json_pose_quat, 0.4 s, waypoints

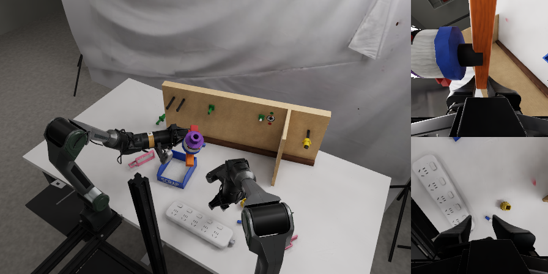R 242 -77 102, 9 11 -99, 90 -43 4, 45. L 347 153 224, 79 -61 -13, 14 38 -91, 22. Camera -314 -331 1018, 60 38 -70, 53 -85 0
{"right": {"position": [0.242, -0.077, 0.102], "rotation": [0.020, -0.842, -0.536, -0.066], "gripper": 0.045}, "left": {"position": [0.347, 0.153, 0.224], "rotation": [0.403, -0.192, 0.726, -0.523], "gripper": 0.022}}

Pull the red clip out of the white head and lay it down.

{"right": {"position": [0.238, -0.039, 0.145], "rotation": [0.138, -0.940, -0.294, -0.103], "gripper": 0.044}, "left": {"position": [0.248, 0.140, 0.158], "rotation": [0.290, -0.065, 0.812, -0.502], "gripper": 0.000}}
